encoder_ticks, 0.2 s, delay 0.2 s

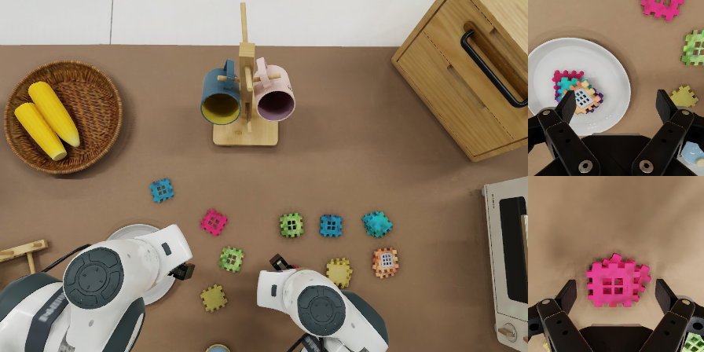R joints -10 9 48 -140 -9 146 -83, 371 -69 16, -1 3 -100, 77 64 2, 87. L joints -13 -8 -12 -139 -2 131 -3, 434 213 116, -1 2 -100, -32 -95 -2, 87. Camera 487 4 911, 15 -1 -99, -2 -100 1
1937,2148,2591,457,1949,3714,1109,87,1902,1954,1910,468,2024,3536,2012,87

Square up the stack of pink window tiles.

1932,2136,2596,449,1956,3713,1101,88,1902,1954,1910,468,2024,3536,2012,87
